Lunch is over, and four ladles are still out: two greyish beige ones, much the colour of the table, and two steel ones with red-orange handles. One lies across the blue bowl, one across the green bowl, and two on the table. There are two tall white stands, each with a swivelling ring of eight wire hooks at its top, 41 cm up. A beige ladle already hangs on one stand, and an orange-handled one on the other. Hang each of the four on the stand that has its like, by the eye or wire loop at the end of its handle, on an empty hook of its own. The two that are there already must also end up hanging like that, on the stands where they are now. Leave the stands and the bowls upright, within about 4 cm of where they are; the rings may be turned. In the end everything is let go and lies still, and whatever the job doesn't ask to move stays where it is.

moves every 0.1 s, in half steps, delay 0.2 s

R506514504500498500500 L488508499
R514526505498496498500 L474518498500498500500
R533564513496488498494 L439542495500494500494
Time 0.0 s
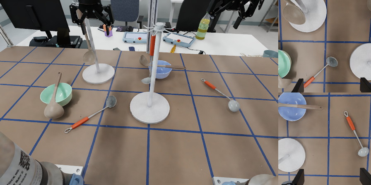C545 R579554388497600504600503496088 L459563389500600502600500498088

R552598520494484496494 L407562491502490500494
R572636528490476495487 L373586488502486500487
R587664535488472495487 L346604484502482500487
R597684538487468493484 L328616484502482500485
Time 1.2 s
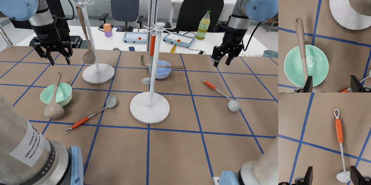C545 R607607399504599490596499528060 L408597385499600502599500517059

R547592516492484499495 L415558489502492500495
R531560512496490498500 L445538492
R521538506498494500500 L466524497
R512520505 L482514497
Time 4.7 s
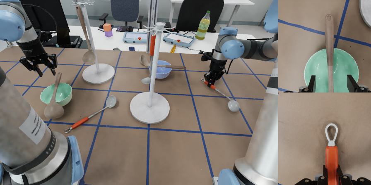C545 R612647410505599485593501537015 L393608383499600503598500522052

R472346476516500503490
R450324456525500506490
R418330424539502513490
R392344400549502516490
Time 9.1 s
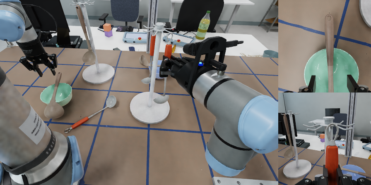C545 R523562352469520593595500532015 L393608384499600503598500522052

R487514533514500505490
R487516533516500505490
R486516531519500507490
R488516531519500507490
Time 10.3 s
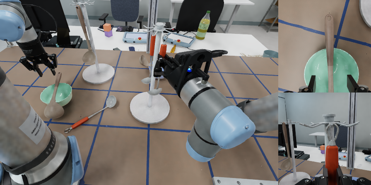C545 R521565360468506595595500532015 L393608384499600503598500522052

hold
hold
R500498500500500500522 L499510510
R500498500500500500522 L496522520
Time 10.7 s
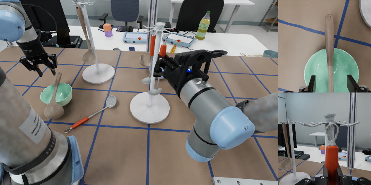C545 R521565360468506595595500532015 L393608384499600503598500522052

R507498483500500500522 L490548547500498500500
R511496465500500500522 L486572571
R531498439494500504519 L485590583
R549502416489500509500 L483600590500496500500
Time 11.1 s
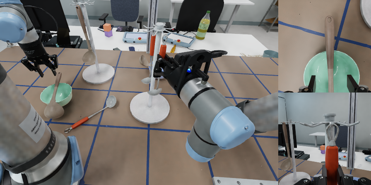C545 R521565359468506595595500532033 L392611387499600503597500522052

R574516448468504523500 L488596571
R595532484449508534500 L492588551
R610550541430514548500 L494570531
R619562583416522557500 L497552516
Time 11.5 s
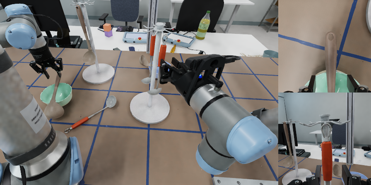C545 R526565352468510594595505531037 L390621395499600503597500524052

R624572616407532564505 L499532508500500500460
R627576634401540566505 L500520502500500500460
R618576647399550566507 L500510500500500500460
R609578654399558564507 L500506500
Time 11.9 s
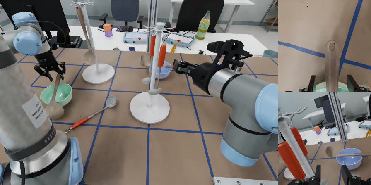C545 R539573361471534589593534517037 L390628398499600503597500524052

R585578660400568558506 L500504500500500500460
R567578663400574554500 L500502500500500500473
R539580667401582546500 L500502500500500500480
R520580669403586540500 L500502500500500500480
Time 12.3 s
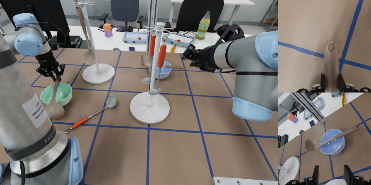C545 R553583382477566572577557472043 L390629398499600503597500524021

R492582671406592532500 L502500500498500500480
R470582673410596525500
R452582674413602515506
R438582676414606507506
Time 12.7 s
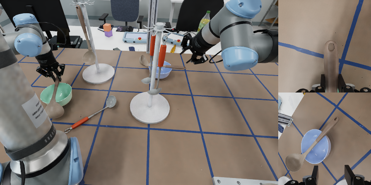C545 R555593403486587547549547426045 L390629398499600503597500524021

R437576664424600498507
R436572652431594493507
R449558618447576490500
R459546590459558491500
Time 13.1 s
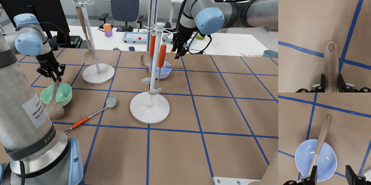C545 R548602424497598517510517402051 L390629398499600502597500524021

R474530556473538492500
R484520531484522495500
R491512517492512497500
R497508508496506498500
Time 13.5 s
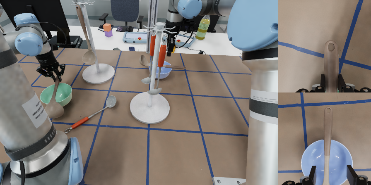C545 R544606435502600501488501401052 L390629398499600502597500524021

R498506504
R500504502
hold
hold
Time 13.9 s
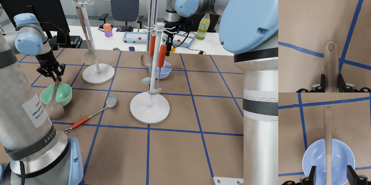C545 R543607436503600500485500401052 L390629398499600502597500524021

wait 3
L500484498
L500468500
L504420500504500502490
L510376503506500504490
L541340507521496510490
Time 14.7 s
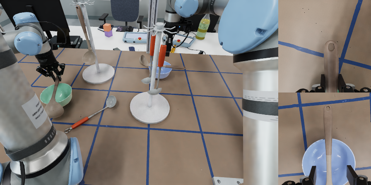C545 R543608436503600499485500401052 L390627398499600502597500524021

L571314512535492517490
L612316517556488526490
L644324521573484532490
L669334525585482537490
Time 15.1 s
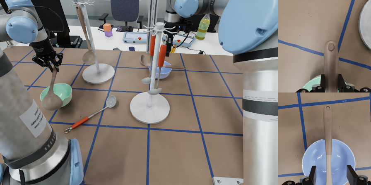C545 R543608436503600499485500401052 L395607400494599512596503526021

L683340525593480539490
L691344527599482538490
L695344527603482536490
L689342535607484534490
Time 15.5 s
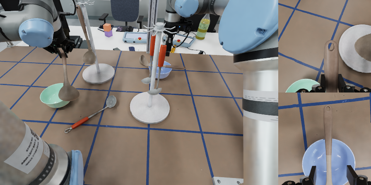C545 R543607436503600499485500401052 L412590403478589540594508534021

L684340541609486533490
L647358558599490530490
L614374571590492527490
L570408567566494519490
